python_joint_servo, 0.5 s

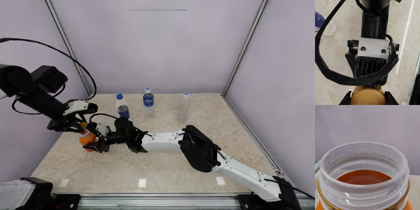R joints 68 164 133 28 -28 -4, 210 314 115, -10 99 -4, 99 10 4, 58. L joints -13 69 72 -79 17 64, 207 297 221, 15 -33 -93, -98 -20 -8, 39. Camera -86 2 574, 76 0 -65, 0 -100 0
right.servo_j([1.180, 2.864, 2.328, 0.490, -0.492, -0.066])
right.gripper.move(0.058)
left.servo_j([-0.235, 1.210, 1.265, -1.387, 0.293, 1.111])
left.gripper.move(0.039)

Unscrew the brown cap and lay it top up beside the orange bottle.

right.servo_j([1.184, 2.929, 2.342, 0.474, -0.480, -0.063])
right.gripper.move(0.044)
left.servo_j([-0.235, 1.206, 1.261, -1.388, 0.305, 1.113])
left.gripper.move(0.026)
